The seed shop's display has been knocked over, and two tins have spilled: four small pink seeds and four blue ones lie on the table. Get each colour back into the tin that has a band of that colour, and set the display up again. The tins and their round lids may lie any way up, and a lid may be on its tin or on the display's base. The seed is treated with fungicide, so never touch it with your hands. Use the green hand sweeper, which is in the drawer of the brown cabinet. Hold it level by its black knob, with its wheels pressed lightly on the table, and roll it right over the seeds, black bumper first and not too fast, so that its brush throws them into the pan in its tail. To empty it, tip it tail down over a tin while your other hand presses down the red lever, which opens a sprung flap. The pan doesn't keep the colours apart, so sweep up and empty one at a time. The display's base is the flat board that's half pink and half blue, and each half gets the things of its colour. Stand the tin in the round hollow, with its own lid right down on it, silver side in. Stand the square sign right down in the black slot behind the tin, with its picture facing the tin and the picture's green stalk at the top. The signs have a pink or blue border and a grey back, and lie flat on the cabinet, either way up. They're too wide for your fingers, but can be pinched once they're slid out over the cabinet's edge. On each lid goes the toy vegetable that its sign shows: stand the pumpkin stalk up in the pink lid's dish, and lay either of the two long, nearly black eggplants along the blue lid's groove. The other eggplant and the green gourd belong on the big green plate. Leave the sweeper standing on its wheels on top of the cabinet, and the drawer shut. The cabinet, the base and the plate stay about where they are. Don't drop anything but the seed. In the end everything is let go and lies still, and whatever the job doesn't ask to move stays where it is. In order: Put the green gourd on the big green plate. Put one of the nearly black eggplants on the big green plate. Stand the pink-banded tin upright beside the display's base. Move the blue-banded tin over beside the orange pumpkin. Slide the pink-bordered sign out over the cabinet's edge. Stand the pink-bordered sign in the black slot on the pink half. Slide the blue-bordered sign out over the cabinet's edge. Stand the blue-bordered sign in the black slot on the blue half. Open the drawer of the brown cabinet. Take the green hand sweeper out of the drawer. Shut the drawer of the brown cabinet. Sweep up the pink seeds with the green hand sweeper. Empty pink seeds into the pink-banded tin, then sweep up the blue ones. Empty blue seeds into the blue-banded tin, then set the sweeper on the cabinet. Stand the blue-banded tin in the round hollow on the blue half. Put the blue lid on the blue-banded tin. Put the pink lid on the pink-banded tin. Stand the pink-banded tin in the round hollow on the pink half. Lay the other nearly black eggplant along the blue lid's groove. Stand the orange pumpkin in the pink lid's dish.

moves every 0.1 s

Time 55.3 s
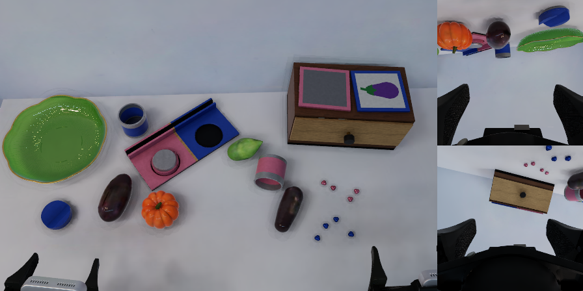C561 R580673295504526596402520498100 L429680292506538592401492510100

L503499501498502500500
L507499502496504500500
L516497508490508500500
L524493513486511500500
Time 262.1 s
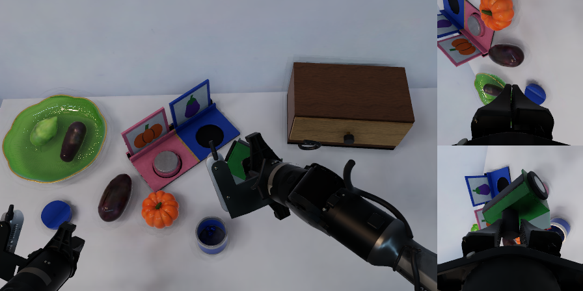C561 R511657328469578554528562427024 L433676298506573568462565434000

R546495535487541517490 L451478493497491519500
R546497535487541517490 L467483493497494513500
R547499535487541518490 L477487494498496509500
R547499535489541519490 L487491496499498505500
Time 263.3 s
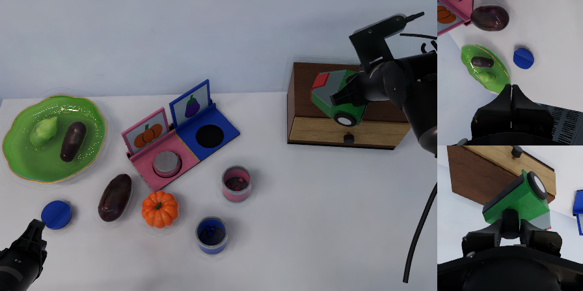C561 R566650367499581559405518474024 L421670296489575565458556428000

R563511538498539518490
R552518531497533516490
R541523524496528514490
R523529514496518510490
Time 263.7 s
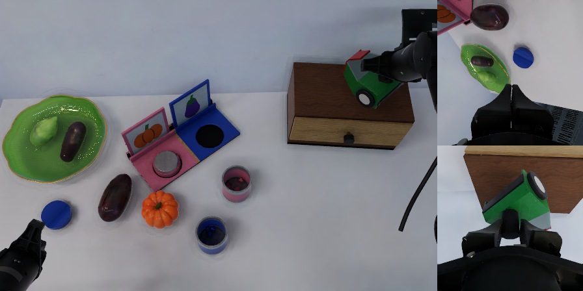C561 R584655377507583555401502510024 L421670296489575565459556428000

R510532507497511506490
R502527504498505503490
R500523504
R499518504
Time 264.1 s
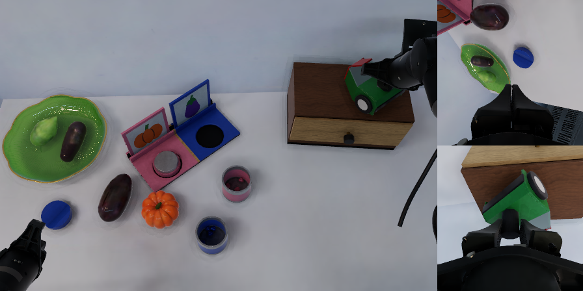C561 R585662377508585552401499516024 L421670296489575565459556428000

R499515504
R499511503
R499508503
R499507503500500501534
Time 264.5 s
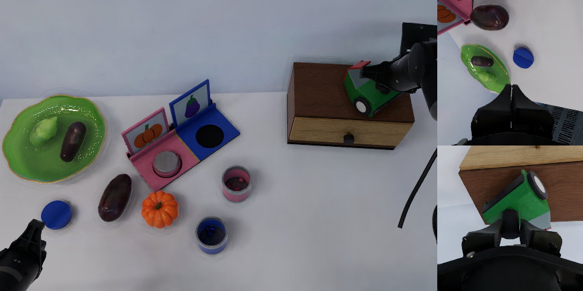C561 R585664377508585553401499516028 L421670296489575565459556428000

R499506503501500501534
R499507502500500501524
R500508500499501501506
R500509498
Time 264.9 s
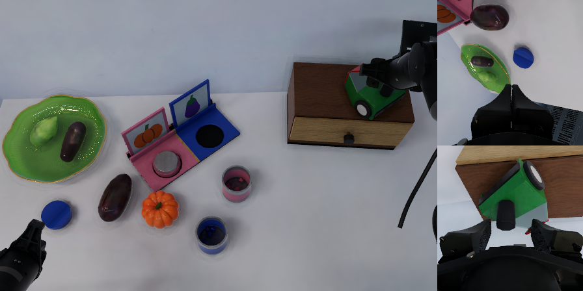C561 R585663379507583555401498516056 L421670296489575565459556428000

R500509498
R500507499
R500505499
R500504500
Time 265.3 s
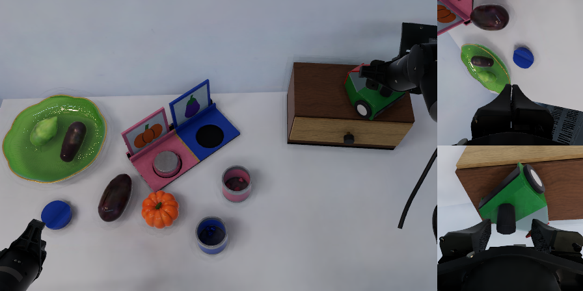C561 R585664378507584554401498517056 L421670296489575565459556428000

R500503500
R500502500
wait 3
R500494499
R500486497
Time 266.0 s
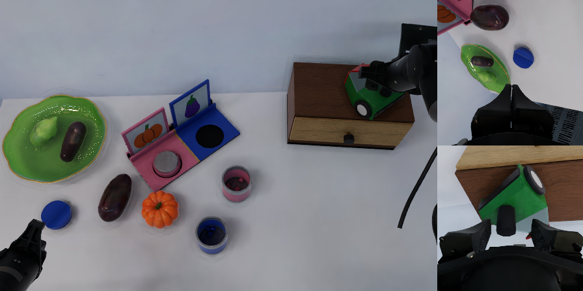C561 R585665378507584554401498517056 L421670296489575565459556428000

R499473494
R499462490
R496458490501499498500
R494457490503498496500
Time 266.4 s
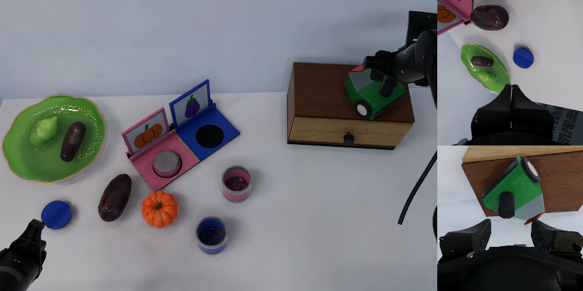C561 R585656377507584554402498517056 L421670296489575565459556428000

R480468487508491488500
R467479483512486481500
R449494478515478479506
R437504476517473480506
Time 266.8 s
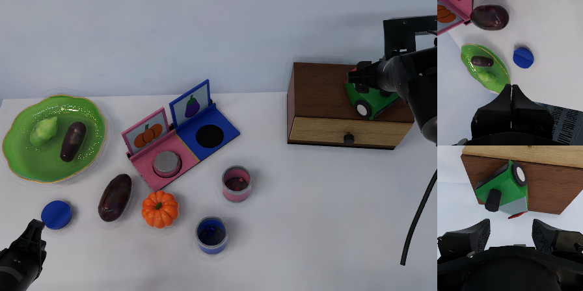C561 R573652370511576564401514501060 L421670296489575565459556428000

R433512473516470484510
R431515472516469488508
R432516470515468493510
R432518469515468496507
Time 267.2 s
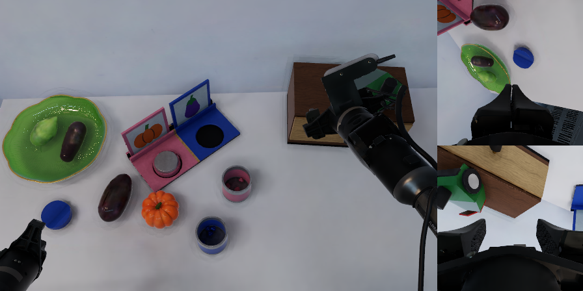C561 R551660360495565576409528470073 L421670296489575565459556428000

R432518466513467500510
R432519464511466503507
R432519461509464505510
R433519458507464507508
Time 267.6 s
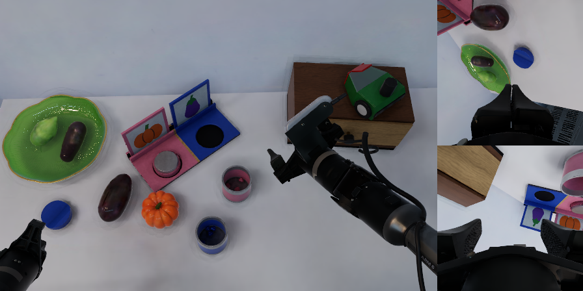C561 R530670347464557574424528441085 L421670296489575565459556428000

R434520455503464509509
R435521452500464512505
R437526449495463513500
R439529446492462513500
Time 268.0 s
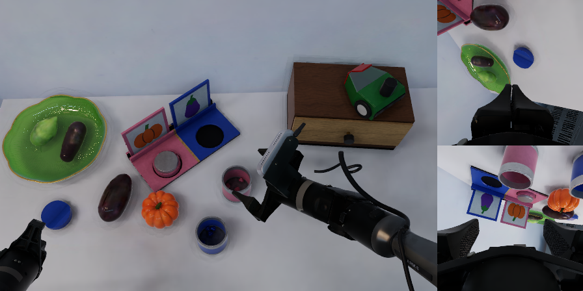C561 R509678332431550552450519415091 L421670296489575565459556428000

R444530446490463513500
R449530446489463513500
R461528456491468510500
R470524466494472509500
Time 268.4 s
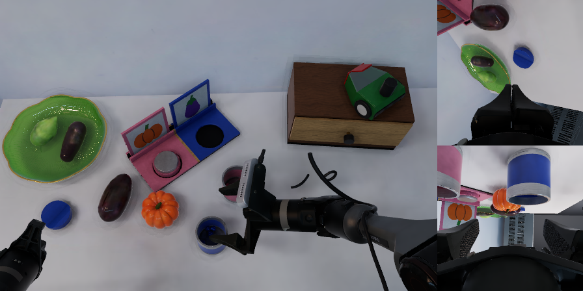C561 R494690316412545514484501401091 L421670296489575565459556428000

R480516479498480506500
R487510486500485505500
R492504493502491503500
R495500497502495501500
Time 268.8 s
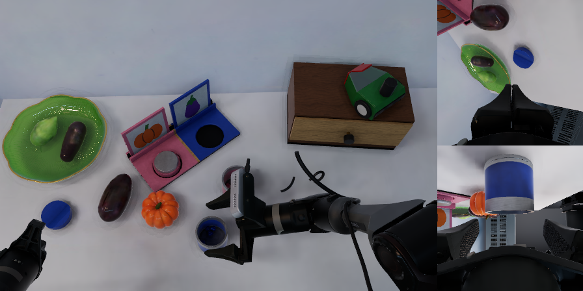C561 R491694312408540500499497400091 L421670296489575565459556428000

R497498499502497501500
R498498500
R498498500
R498499500
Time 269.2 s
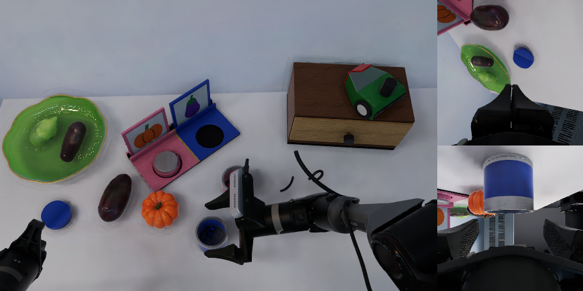C561 R490694311408540499500497400091 L421670296489575565459556428000

hold
hold
hold
hold
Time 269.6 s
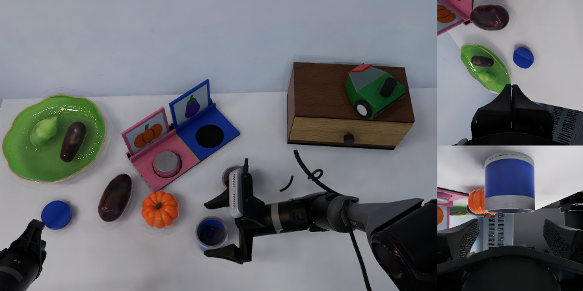C561 R490694311408540498501498400091 L421670296489575565459556428000

R500506500
R500512501
R500522501
R499528502
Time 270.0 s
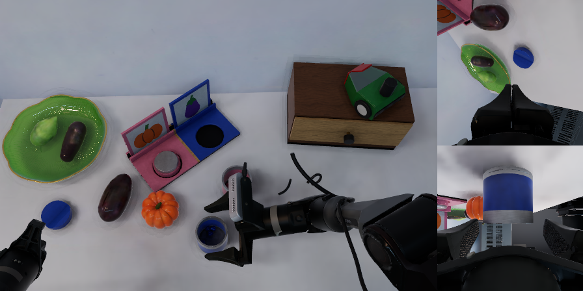C561 R490699311408540497502498400091 L421670296489575565459556428000

R499524503
R499518503
R499508502
R499502502
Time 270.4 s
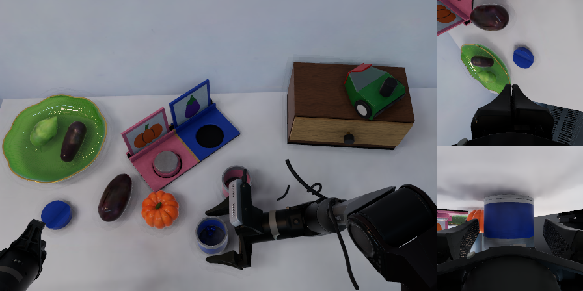C561 R490705311408540497502498400091 L421670296489575565459556428000

R499499501501501500460
R499499501501501500460
R499499501500501500471
R500499501500501500484
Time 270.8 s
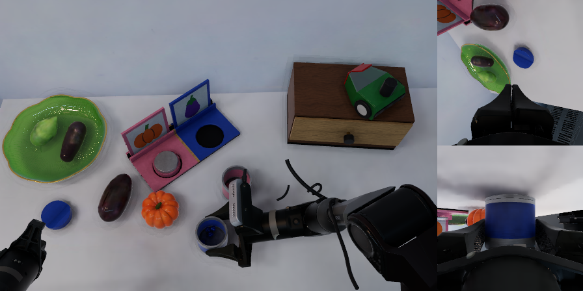C561 R490705311408540498502499400066 L421670296489575565459556428000

R500499501500501500484
R500499501500501500484
hold
hold
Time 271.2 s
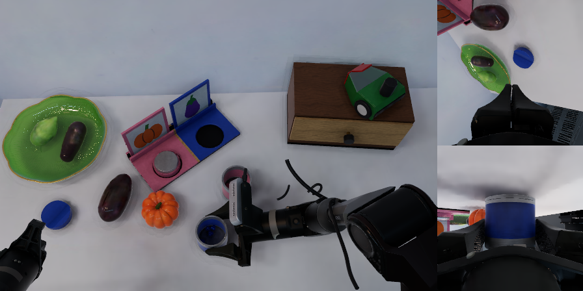C561 R490705312408540499501499400066 L421670296489575565459556428000

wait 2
R500497499
R500494499
R500487499
R500480499
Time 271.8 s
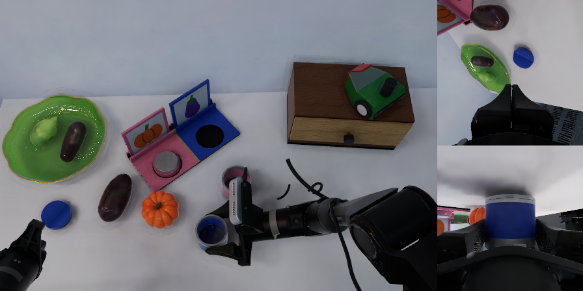C561 R490703312408540499500499400066 L421670296489575565459556428000

R499471501500500501490
R499466502500500502490
R493459515499504507490
R488454528498507511490
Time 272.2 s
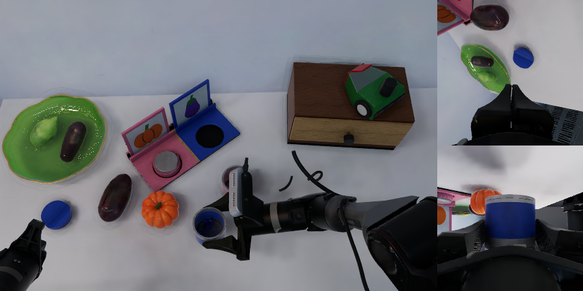C561 R489693314407537501498498400066 L421670296489575565459556428000

R483455545495512514490
R482457556492515516490
R485466566489518516490
R489478572486519514490
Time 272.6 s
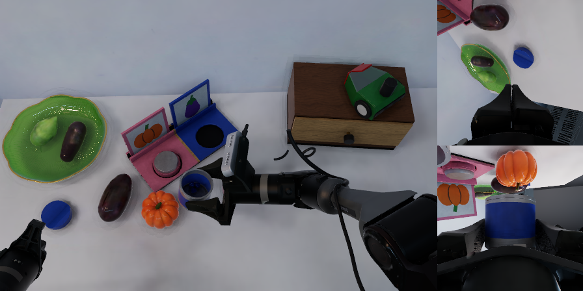C561 R482682331404524514483488402066 L421670296489575565459556428000

R497492576487520509490
R504502579489520504490
R512513579493520497490
R517519578496519493490
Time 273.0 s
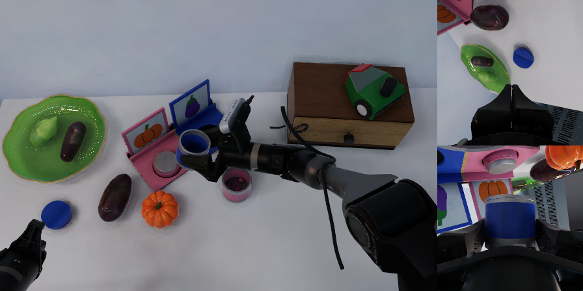C561 R482684355408524532463477410066 L421670296489575565459556428000

R520525570502515488490
R522529562507511484490
R518529545509505483490
R514527533510502484490
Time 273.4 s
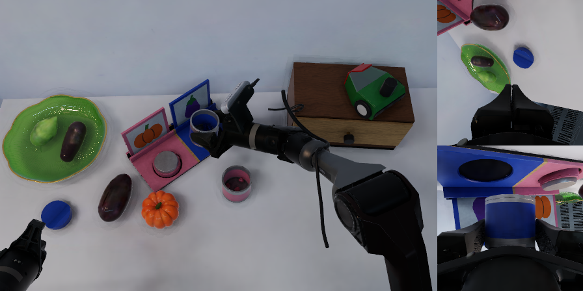C561 R487694373417536543451489414066 L421670296489575565459556428000

R509520520508500489490
R506513512506500493490
R504504508504500497490
R504498507503501499490
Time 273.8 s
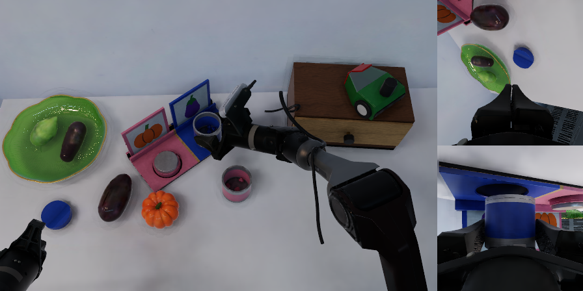C561 R488700375419540543451497413066 L421670296489575565459556428000

R503495508
R503494508
R503495507
R503495507
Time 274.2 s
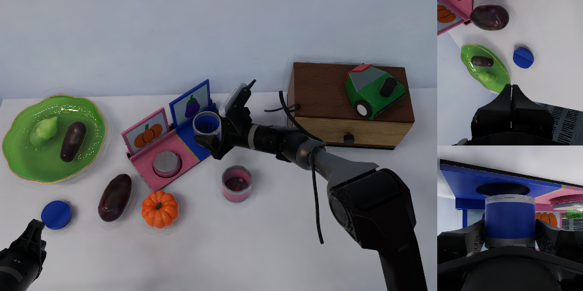C561 R488700376420540544451498413066 L421670296489575565459556428000

R503496506
R503497505
R502499503
hold
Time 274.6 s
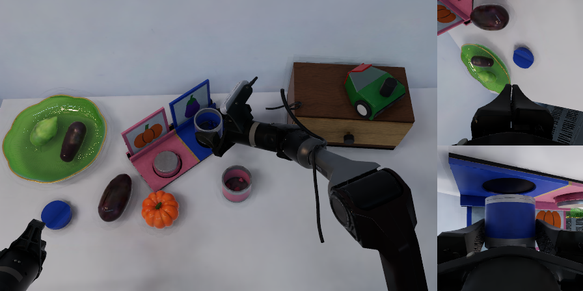C561 R489699377420539545450499413066 L421670296489575565459556428000

hold
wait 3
R500502499
R501504499
R501507499501500499490
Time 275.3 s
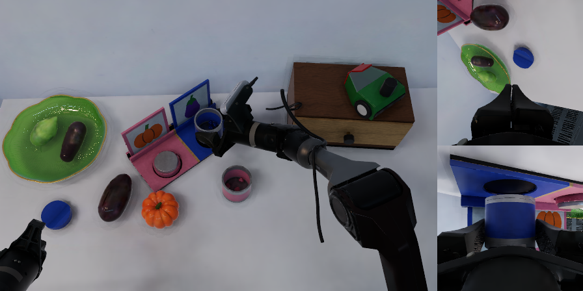C561 R489699377420539546450499413066 L421670296489575565459556428000

R501508499
R501507498
R501505497
R500506497
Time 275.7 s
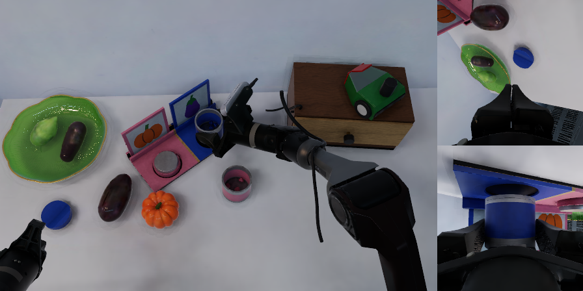C561 R489700378420539546450501413066 L421670296489575565459556428000

R500507497
R500509497
R500510497
R500509497
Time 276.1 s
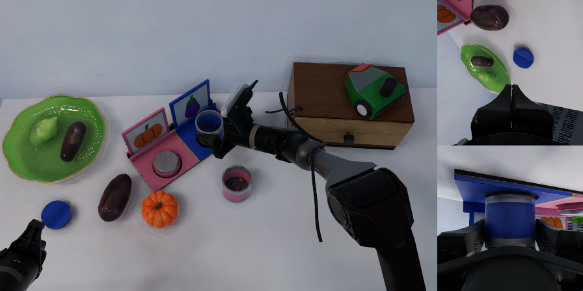C561 R489702378421539547450501414066 L421670296489575565459556428000

R499508497
R499505497
R499504497
R499504496
R499503496
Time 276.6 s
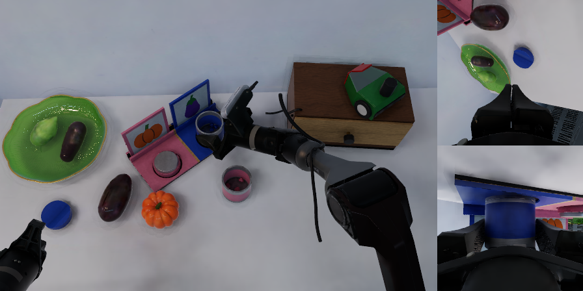C561 R489703378421539547449501414066 L421670296489575565459556428000

R499504496
R499504496
R499504496
R499503497
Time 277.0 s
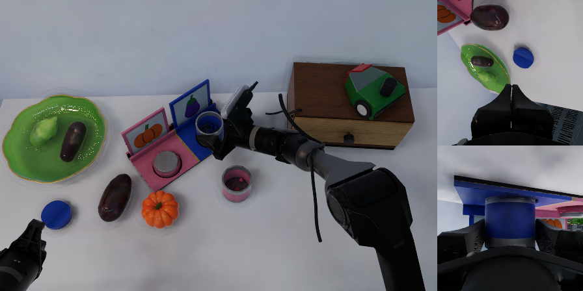C561 R489703377421539546450501414066 L421670296489575565459556428000

R499503497
R499502498
hold
hold
